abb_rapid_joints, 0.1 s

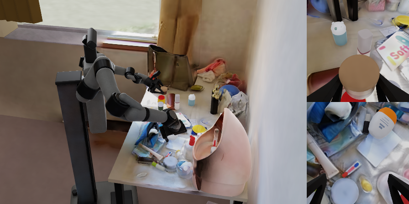R joints -56 71 -73 -104 12 -6 -56, 368 -191 147, -8 47 -88, 97 26 5, 85. L joints 47 69 34 -130 52 9 -18, 406 297 111, 81 -42 -41, -46 -89 0, 44. Camera 97 -1530 1287, 11 82 -56, 99 -13 0
T_ROB_R: MoveAbsJ [-56.1,70.9,-72.7,-104.3,12.0,-5.5,-55.6], vmax, fine, tool0;
T_ROB_R: g_MoveTo 84.7;
T_ROB_L: MoveAbsJ [47.2,68.6,34.0,-130.5,52.3,8.7,-18.5], vmax, fine, tool0;
T_ROB_L: g_MoveTo 44.2;

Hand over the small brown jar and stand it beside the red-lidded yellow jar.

T_ROB_R: MoveAbsJ [-55.7,71.1,-73.5,-103.7,10.5,-6.1,-56.8], vmax, fine, tool0;
T_ROB_R: g_MoveTo 85.9;
T_ROB_L: MoveAbsJ [47.4,66.1,34.7,-130.3,51.8,9.5,-17.0], vmax, fine, tool0;
T_ROB_L: g_MoveTo 33.2;
